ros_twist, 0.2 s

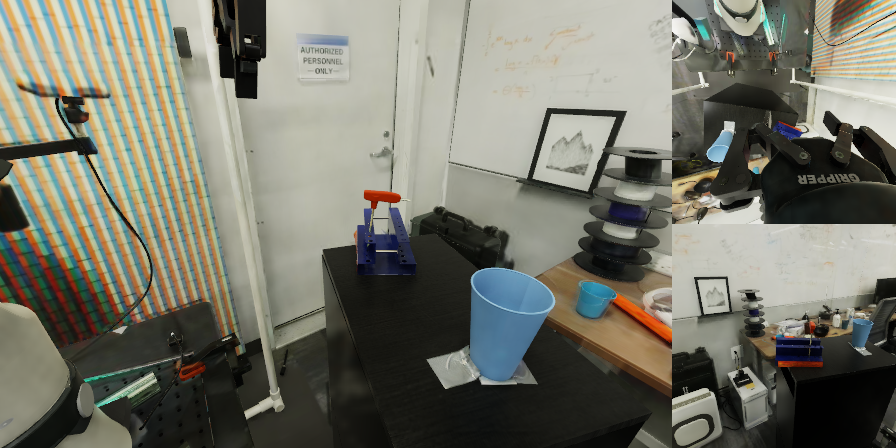R 287 79 369, -5 24 -97, 2 97 24, 87. Camera 210 -308 365, 42 80 -42, 88 -47 -3

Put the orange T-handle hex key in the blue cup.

twist: {linear: {x: 0.207, y: 0.054, z: -0.112}, angular: {x: -0.22, y: 0.01, z: -0.45}}
gripper: {position: 0.087}
